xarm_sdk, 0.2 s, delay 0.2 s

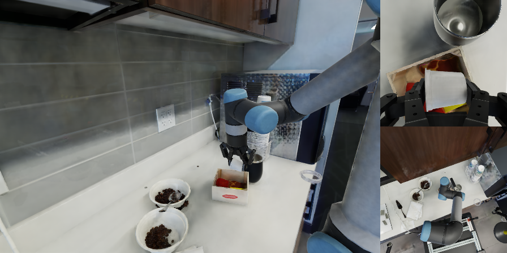R 427 -99 115, 1 -17 -99, -99 -12 1, 44. Camera 106 484 498, 67 -67 -32, -72 -69 -4
arm.set_servo_cartesian([427.4, -99.1, 114.9, 179.7, -9.6, -83.1])
arm.set_gripper_position(440)

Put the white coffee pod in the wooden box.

arm.set_servo_cartesian([435.4, -97.3, 109.9, 179.8, -9.8, -82.5])
arm.set_gripper_position(42)
